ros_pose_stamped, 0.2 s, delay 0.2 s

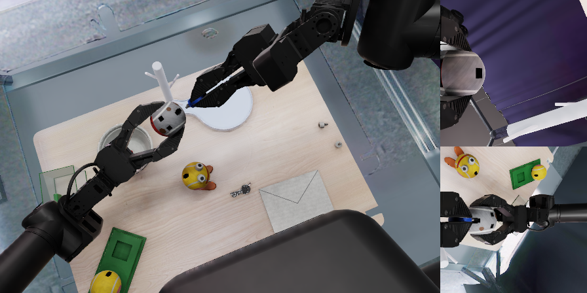R 382 -49 334, 7 74 -67, 85 31 43, 5. L 391 14 273, 23 -93 29, 85 34 41, 56. Camera 146 8 904, 23 -10 -97, -38 -92 0
right_pose: {position: {x: 0.3820, y: -0.0488, z: 0.3338}, orientation: {x: -0.456, y: -0.792, z: -0.369, w: 0.171}}
right_gripper: {position: 0.0051}
left_pose: {position: {x: 0.3906, y: 0.0137, z: 0.2730}, orientation: {x: 0.462, y: 0.378, z: -0.344, w: 0.725}}
left_gripper: {position: 0.0559}

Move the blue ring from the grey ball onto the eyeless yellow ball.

right_pose: {position: {x: 0.3822, y: -0.0489, z: 0.3338}, orientation: {x: -0.456, y: -0.792, z: -0.369, w: 0.170}}
right_gripper: {position: 0.0000}
left_pose: {position: {x: 0.3594, y: 0.0489, z: 0.2435}, orientation: {x: 0.450, y: 0.464, z: -0.324, w: 0.691}}
left_gripper: {position: 0.0403}
